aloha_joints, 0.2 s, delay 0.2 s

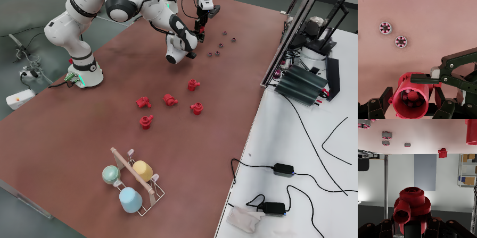R joints 6 46 35 -111 120 123 8, 463 72 185, 11 99 3, -99 11 -3, 45. L joints -35 23 -12 -105 7 128 -44, 460 79 181, 2 1 -100, -9 -100 -1, 66. Camera 853 -1126 859, -22 56 -80, 89 44 6
[-0.618, 0.402, -0.211, -1.840, 0.114, 2.234, -0.761, 0.78, 0.104, 0.809, 0.611, -1.942, 2.088, 2.139, 0.144, 0.53]

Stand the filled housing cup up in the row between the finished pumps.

[-0.612, 0.377, -0.217, -1.857, 0.104, 2.241, -0.748, 0.77, 0.108, 0.816, 0.607, -1.943, 2.087, 2.147, 0.145, 0.07]
